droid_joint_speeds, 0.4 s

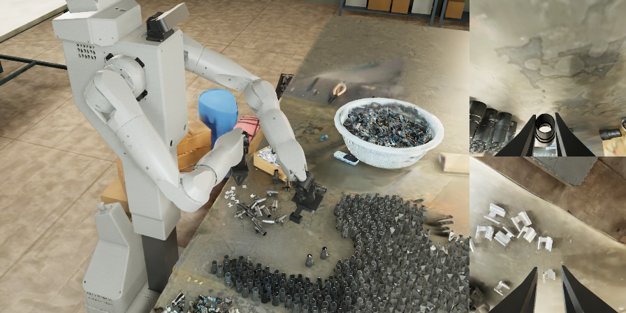R joints -51 -17 94 101 43 32 83, 333 131 37, -1 -1 -100, -50 87 0, 25. L joints 64 14 -91 -61 -38 39 87, 659 46 47, 10 41 -90, -97 25 1, 19. Camera 899 -1446 1310, -29 77 -56, 94 35 0

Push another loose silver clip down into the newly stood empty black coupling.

[0.02, 0.01, 0.02, -0.05, 0.05, 0.02, -0.05, 0.72, 0.00, 0.00, 0.00, 0.00, 0.00, -0.01, 0.00, 0.82]
